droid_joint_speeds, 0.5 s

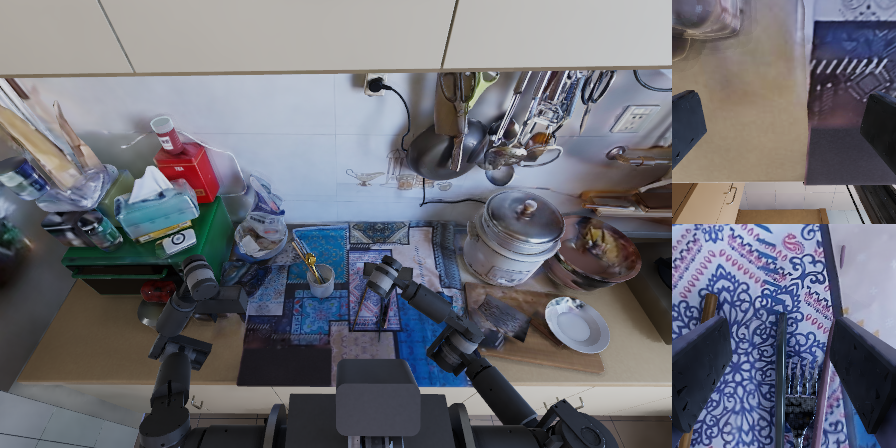R joints 165 -113 32 46 31 -96 -116, 538 -113 43, 37 -7 -93, -15 -99 1, 53. L joints -136 -67 119 -115 -61 136 -57, 367 406 98, -3 -2 -100, -1 -100 2, 86. Camera -48 46 1062, 64 2 -77, 1 -100 -2

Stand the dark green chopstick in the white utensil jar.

[-0.06, -0.01, -0.03, -0.05, -0.02, 0.09, 0.00, 0.80, 0.00, 0.00, 0.00, 0.00, 0.00, 0.00, 0.00, 0.00]
